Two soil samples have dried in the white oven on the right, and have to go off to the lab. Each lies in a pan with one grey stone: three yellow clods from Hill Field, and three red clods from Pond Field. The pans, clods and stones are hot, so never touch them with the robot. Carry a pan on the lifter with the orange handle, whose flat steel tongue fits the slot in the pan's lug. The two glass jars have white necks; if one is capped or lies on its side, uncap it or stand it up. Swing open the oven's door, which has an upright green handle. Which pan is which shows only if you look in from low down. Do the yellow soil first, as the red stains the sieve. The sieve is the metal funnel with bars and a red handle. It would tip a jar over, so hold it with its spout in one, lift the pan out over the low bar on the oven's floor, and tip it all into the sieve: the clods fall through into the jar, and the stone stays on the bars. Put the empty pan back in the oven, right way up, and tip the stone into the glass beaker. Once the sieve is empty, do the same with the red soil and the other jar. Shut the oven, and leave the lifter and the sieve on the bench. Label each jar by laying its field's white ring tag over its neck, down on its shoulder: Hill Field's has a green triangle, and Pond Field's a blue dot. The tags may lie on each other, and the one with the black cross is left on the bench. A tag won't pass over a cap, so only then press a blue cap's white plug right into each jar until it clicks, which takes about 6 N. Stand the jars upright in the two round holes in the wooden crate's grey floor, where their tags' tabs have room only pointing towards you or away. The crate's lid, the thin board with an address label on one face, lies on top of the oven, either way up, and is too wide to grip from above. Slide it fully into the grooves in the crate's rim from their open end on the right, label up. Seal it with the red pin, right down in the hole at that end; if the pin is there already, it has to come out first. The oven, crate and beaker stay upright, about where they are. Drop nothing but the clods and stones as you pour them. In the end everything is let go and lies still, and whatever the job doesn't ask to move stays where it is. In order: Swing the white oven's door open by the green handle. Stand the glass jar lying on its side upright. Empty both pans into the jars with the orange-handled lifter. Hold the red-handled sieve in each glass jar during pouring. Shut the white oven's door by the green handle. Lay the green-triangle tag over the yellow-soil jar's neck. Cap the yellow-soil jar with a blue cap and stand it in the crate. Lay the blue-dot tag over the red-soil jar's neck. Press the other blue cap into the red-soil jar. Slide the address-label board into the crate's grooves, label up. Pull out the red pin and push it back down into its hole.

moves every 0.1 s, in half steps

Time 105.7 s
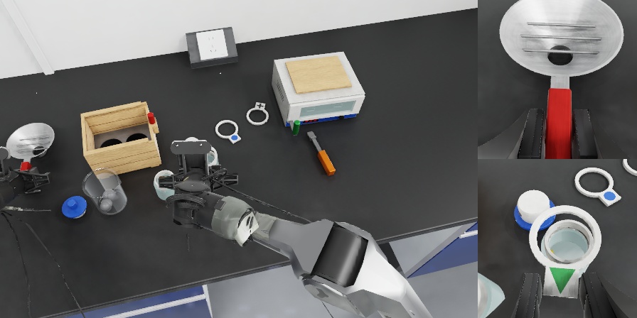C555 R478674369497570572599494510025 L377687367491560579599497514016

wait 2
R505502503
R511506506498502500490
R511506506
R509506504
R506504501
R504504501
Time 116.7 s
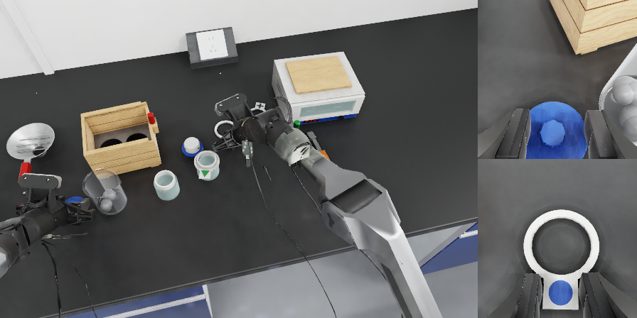C555 R493691403466581548579497561025 L409688348511568573599496489036

R502466498
R500428498502502502490
R484400472500506502490
R462376451503510503490
R435356432508514508490
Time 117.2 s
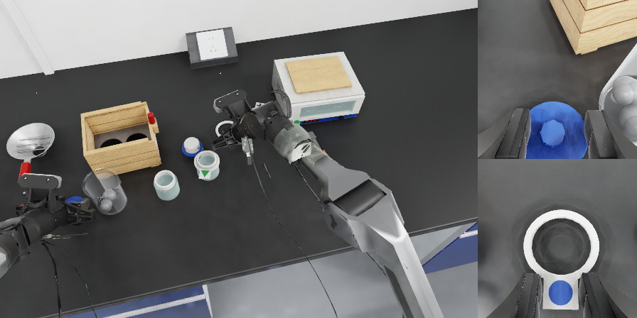C555 R494686399470584544581498559025 L409688348511568573599496489036

R416356416512514511490
R412376405510516510490
R416394400510520510490
R414420395510522508490
R413438393510524508490
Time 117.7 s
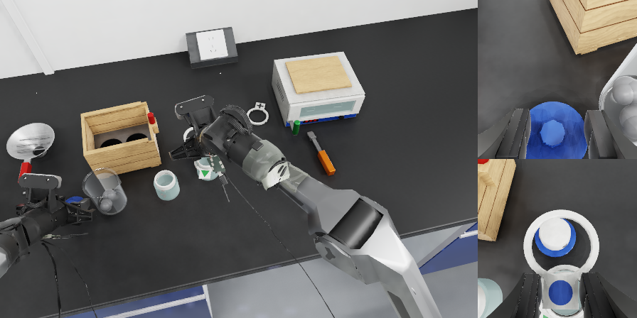C555 R474667377473582550587498549025 L409688348511568573599496489036

R414468397513524507490
R415490402513524505490
R429502421515520505490
R442512436514518503490
R468512470514512503490
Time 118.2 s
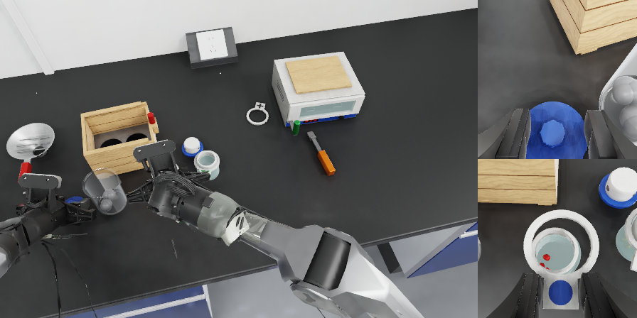C555 R459671357478581555592498539025 L409688348511568573599496489036

R487510495514508503490
R497494512512506503490
R497480516512502503490
R495472515512500503490
R495468515512500503490
